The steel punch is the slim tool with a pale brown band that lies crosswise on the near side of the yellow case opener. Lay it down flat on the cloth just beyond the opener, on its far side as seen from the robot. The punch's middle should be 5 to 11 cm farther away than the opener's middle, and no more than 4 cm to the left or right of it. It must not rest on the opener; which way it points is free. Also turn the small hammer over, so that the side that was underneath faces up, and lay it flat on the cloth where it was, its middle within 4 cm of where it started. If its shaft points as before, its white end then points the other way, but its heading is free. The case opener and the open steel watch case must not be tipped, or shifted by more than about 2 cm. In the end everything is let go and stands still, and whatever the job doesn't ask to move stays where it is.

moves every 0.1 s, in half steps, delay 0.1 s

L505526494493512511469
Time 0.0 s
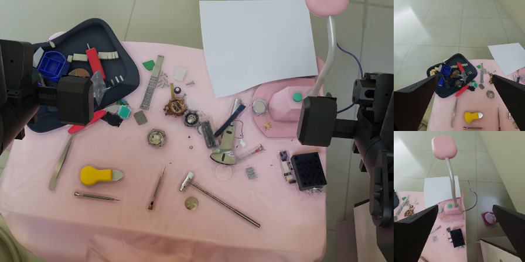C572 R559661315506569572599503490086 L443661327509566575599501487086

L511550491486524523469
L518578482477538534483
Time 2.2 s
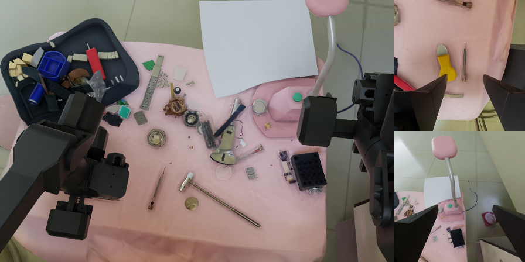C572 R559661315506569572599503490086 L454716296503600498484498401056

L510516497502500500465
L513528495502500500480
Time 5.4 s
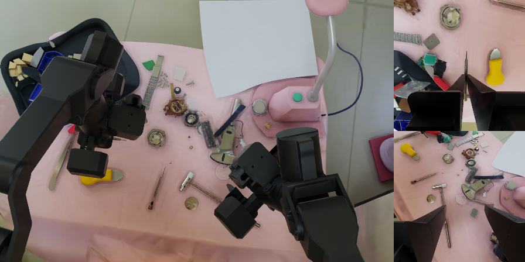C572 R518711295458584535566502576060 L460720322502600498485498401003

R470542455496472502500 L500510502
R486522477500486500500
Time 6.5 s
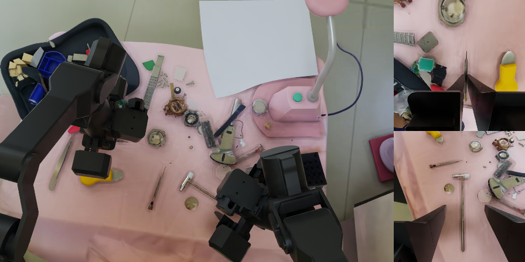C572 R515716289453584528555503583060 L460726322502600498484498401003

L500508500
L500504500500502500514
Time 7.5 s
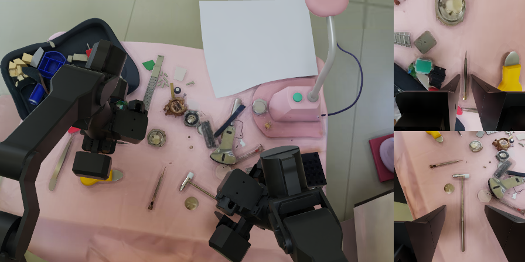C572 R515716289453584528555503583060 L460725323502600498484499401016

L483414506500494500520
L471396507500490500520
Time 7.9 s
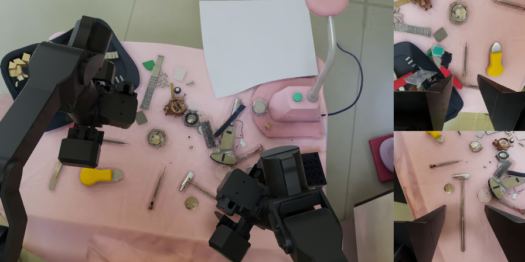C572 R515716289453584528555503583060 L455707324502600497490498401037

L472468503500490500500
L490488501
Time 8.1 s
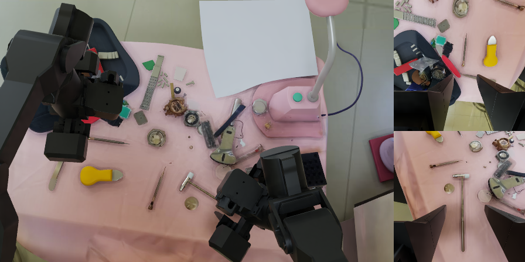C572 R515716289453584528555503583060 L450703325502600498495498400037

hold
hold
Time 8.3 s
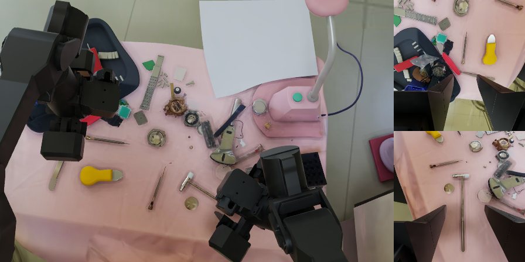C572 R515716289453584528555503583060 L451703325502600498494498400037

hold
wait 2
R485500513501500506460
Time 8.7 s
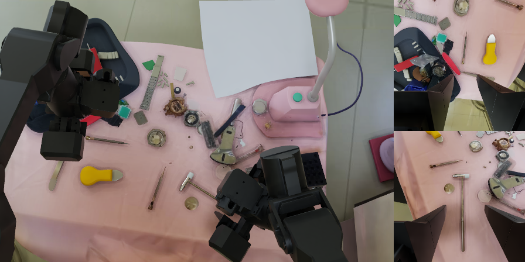C572 R515716289453584528555503583060 L451703325502600498494498400037

R470504523505500509460
R457512530509502513468
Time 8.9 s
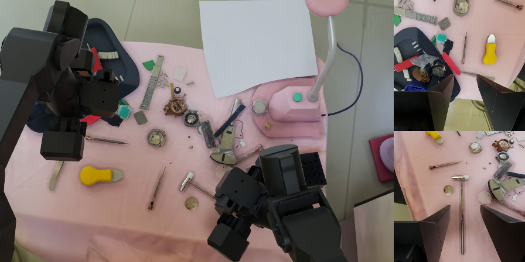C572 R512716291451582529555503583025 L451703325502600498494498400037

R451518531511502515490
R456528522507500515509
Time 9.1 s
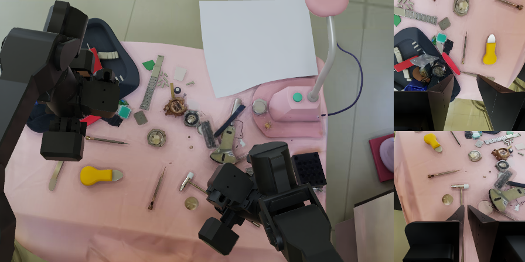C572 R507718294447578533556503583017 L451703325502600498494498400037

R464534515505500513500
R481534506501500506500
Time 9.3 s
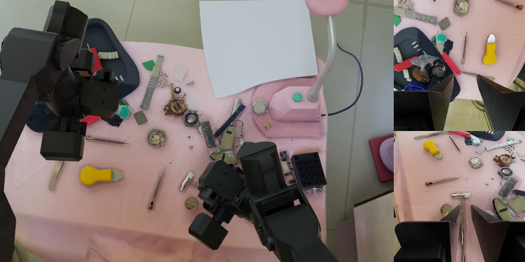C572 R504721296445576534556503583014 L451703325502600498494498400037

R492528501
R500516498
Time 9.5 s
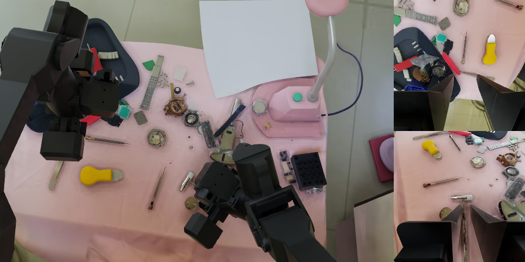C572 R502724296443575534556504583013 L451703325502600498494498400037

R502508498
hold
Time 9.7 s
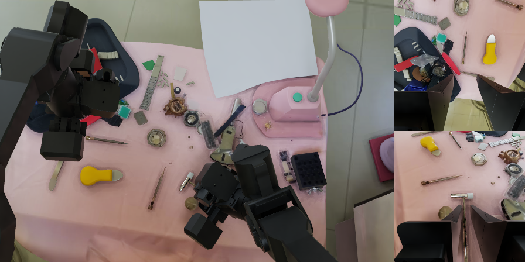C572 R502725296443575534556504583013 L451703325502600498494498400037

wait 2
R500506500
R500512498502500500500
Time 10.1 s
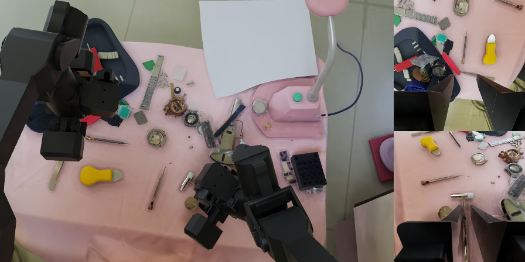C572 R502725296443575534556504583013 L451703325502600498494498400037

R500508498502500500487
R500504498500500500487
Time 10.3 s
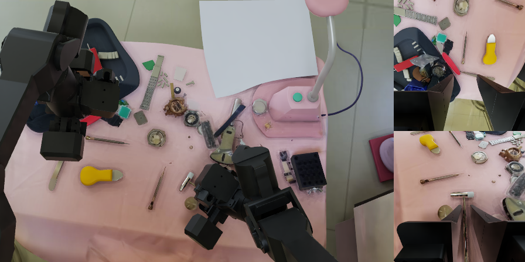C572 R502726296443574535556503583003 L451703325502600498494498400037

hold
hold
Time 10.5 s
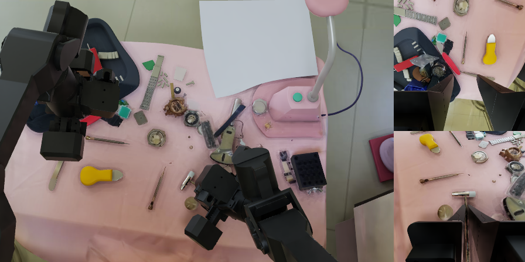C572 R502726296443574535556504583002 L451703325502600498494498400037

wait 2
R498482502 L506494505504490496500
R497464506 L511488511511478495500
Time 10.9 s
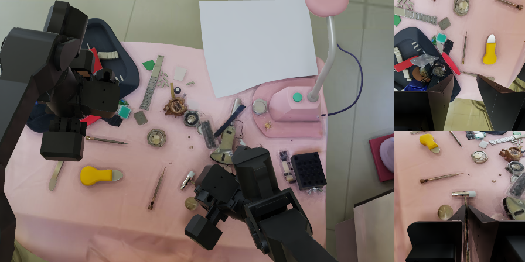C572 R502726296443575535556504583002 L451703325503600499495499400037

R495438512497510508498 L519490516517458488500
R494424518496520516498 L526496519524446482500
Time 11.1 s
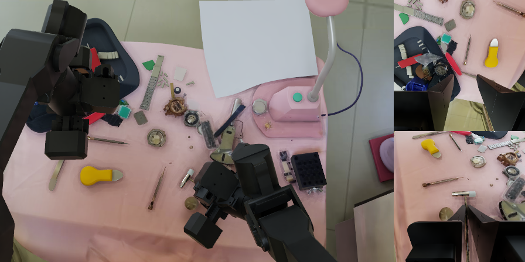C572 R502720297443574535557505582002 L452701326505600505508504400037

R491428527491532529498 L532500521527438474500
R489442531488542539498 L534498521527434470500
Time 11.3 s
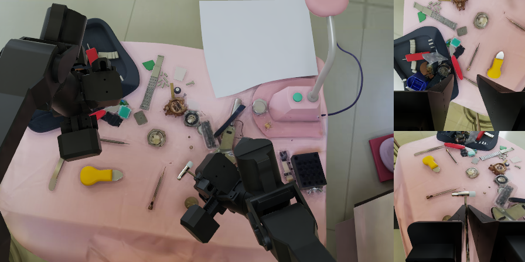C572 R501713299441570540565512575002 L454701328511598516530512405037

R491456531486544545498 L537496518524434462500
R491464527484542547498 L537494516522436458500
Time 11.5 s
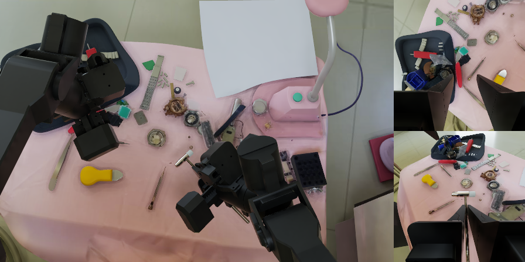C572 R500708303438563547573526563002 L457701330516594528553516417037

R494472524483538549498 L537494512518438454500
R494474522483536551498 L537490508517440449500
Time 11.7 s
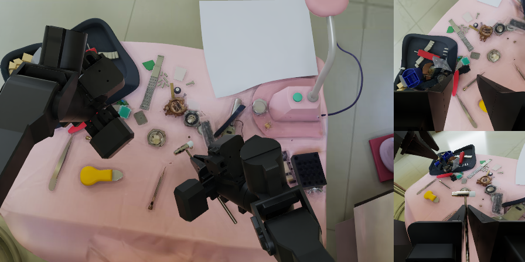C572 R499705306435555552576541550002 L460700331523589539572512432037

R496476516481532552498 L538488502513444443500
R497474512481530552498 L536484497512446441500
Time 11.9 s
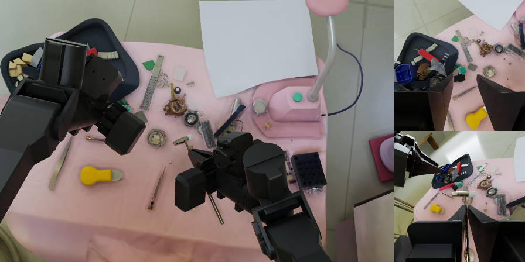C572 R499703308433547558572557538002 L463699330530582550586500448037

R499476506481526554498 L539482490508452436500
R502474504481524556498 L540480486504456434500
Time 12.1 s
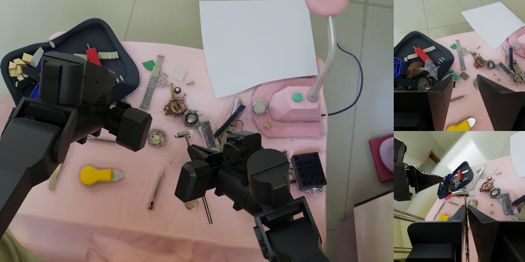C572 R498700309431538562564572527002 L466698329536573559592484464037

R504474498480520558498 L538478478501462430500
R505470494480518558498 L539476472499466428500
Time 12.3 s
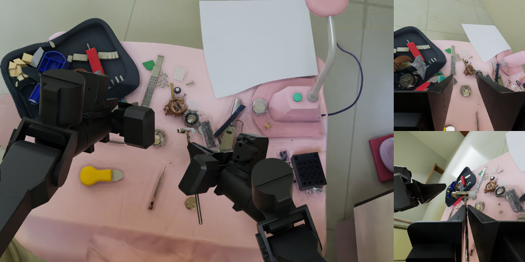C572 R499698309430528565550585517002 L470697327543563565590462477037

R507472487480514558498 L538476461495474425500
R507468485480510560498 L536474455491478423500
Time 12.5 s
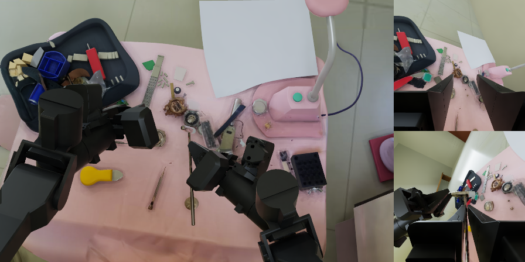C572 R499695308429518568532594509002 L474695323550551570579440487037

R510470479480506558498 L536474443487486422500
R510470479483504555498 L538474435485492422500
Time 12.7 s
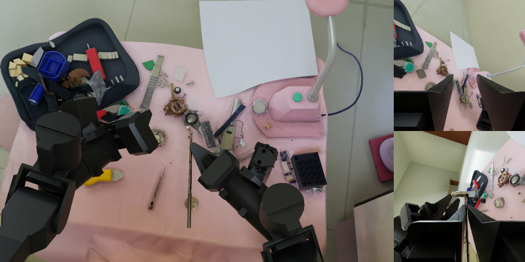C572 R500691306429507570512599502002 L478693318558539572561421494037

R510476479486502543498 L539476425481502426500
R508478481489500535498 L540476419479510430500
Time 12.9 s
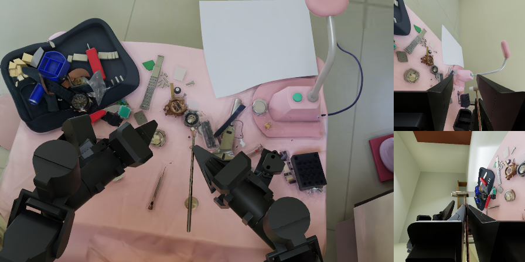C572 R501688304429499570495600497002 L483691311566526571538407499037

R505488490494500518498 L539484427485516450500
R502496496497500506498 L540490438489520469500
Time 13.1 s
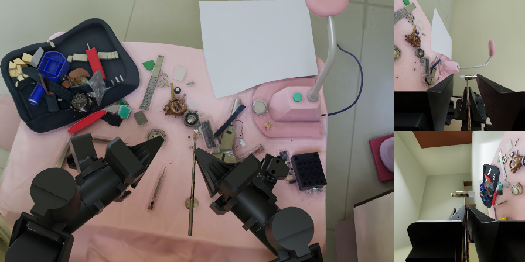C572 R502687303429495570487599494002 L488690303574516565518402505037

L523494466495512487500
L507498489
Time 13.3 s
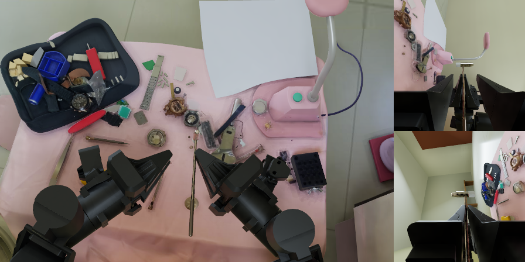C572 R502687303429496570488599494002 L492689299578513561513401505037

hold
hold
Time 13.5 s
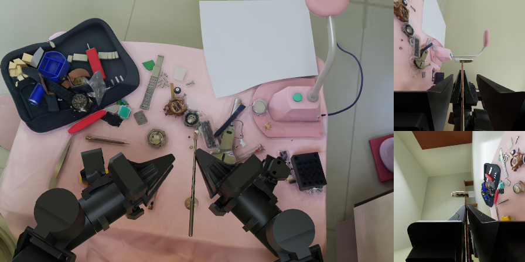C572 R502687303429496570488599494002 L491689299578514561513401505037

hold
L513502489500506500483
L527504474500512500483
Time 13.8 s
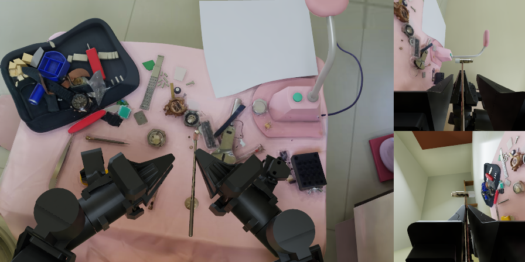C572 R502687303429496570488599494002 L492689298578514561513401505025

L536508463500518500495
L536508461500518500507
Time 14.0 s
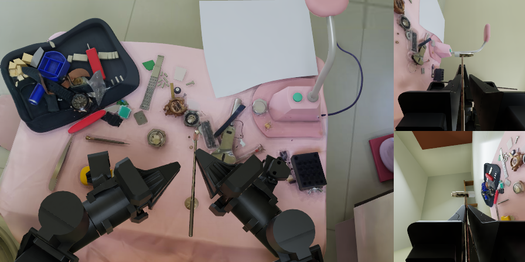C572 R502687303429496570488599494002 L496690295582514556513401504022

L529506467500514500500
L520504476500510500500
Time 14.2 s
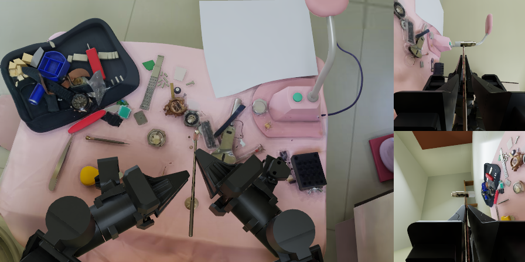C572 R502687303429496570488599494002 L499690291585513551513401503021

L509502489500506502493
L502500496500502500493
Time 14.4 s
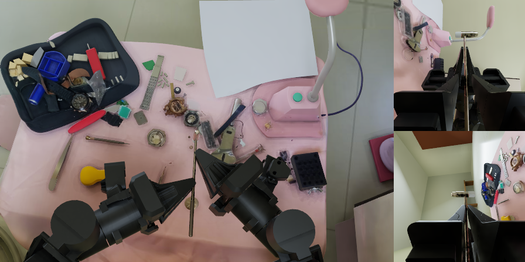C572 R502687303429496570488599494002 L500691290586514549514401503015

hold
hold
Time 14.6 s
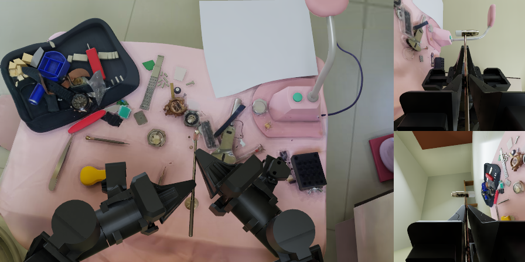C572 R502687303429496570488599494002 L500690290586513549514401502014

hold
hold
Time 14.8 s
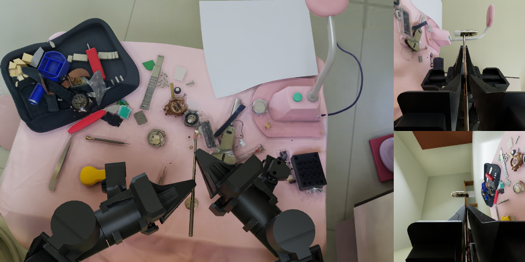C572 R502687303429496570488599494002 L500690290586513549514401503014

hold
L500500500500500500486
L500500500500500500486
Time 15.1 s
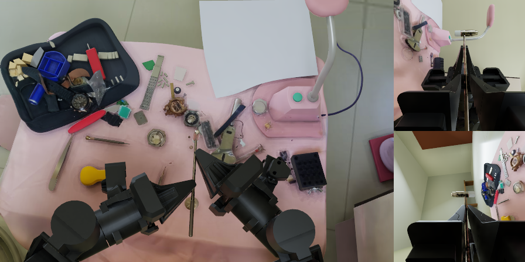C572 R502687303429496570488599494002 L500691290586513549514401503004

hold
hold
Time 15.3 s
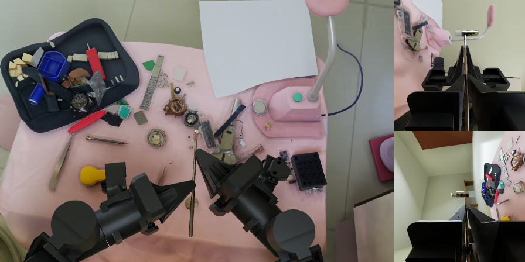C572 R502687303429495570488599494002 L500691290586513549514401503003

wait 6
R500500502500500500520
R500502500500500500520
R500500500500500500517
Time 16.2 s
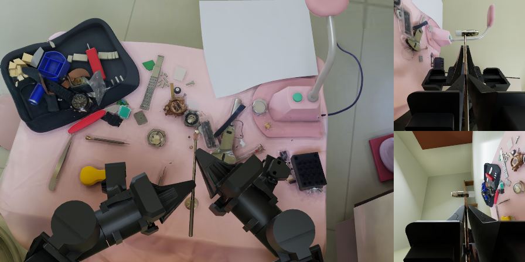C572 R502687303429495570488599494024 L500691290586513549514401503003

hold
hold
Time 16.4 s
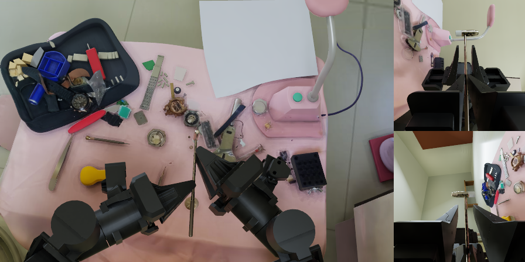C572 R502687303429495570488599494022 L500691290586513549514401503003

hold
hold
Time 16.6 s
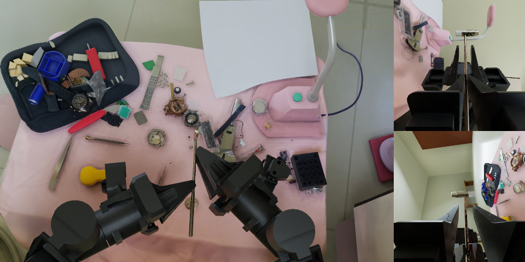C572 R502687303429496570488599494021 L500691290586513549514401503003

hold
R528500523500510498500
R556500543501522494500
R579498574500530484500 L520506520483498508497
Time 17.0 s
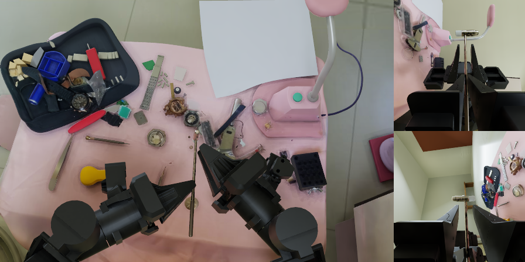C572 R507687307434497575489599495021 L500691290586513549514401503003

R586494591500532474500 L540510540468494515497
R595480599498532460500 L557514552453488526497
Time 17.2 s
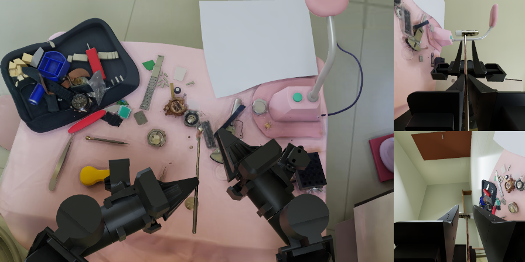C572 R513687314440500580494600495021 L502691292585520549517402510003

R595470597497528451500 L563520552447484533497
R599450580492522441500 L562524542444480541497
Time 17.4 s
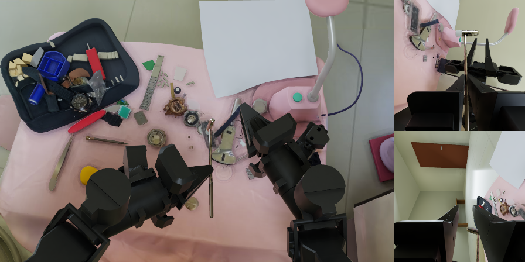C572 R525685326452513587513599492021 L509693297578541547529410532003

R601430562488516437500 L557530532444478545497
R593412517482508434500 L547528512451476552497
